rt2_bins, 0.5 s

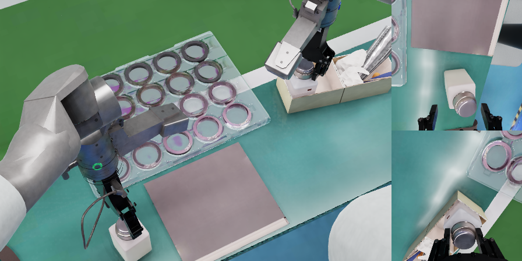R 541 -288 100, 0 -1 -100, 89 46 0, 41. L 403 140 112, -20 -5 -98, -96 -20 20, 70. Camera 12 196 996, 47 -23 -85, -43 -90 0

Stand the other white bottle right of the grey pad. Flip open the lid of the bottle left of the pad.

0 127 126 146 128 128 127 141 134 129 124 128 128 128 0
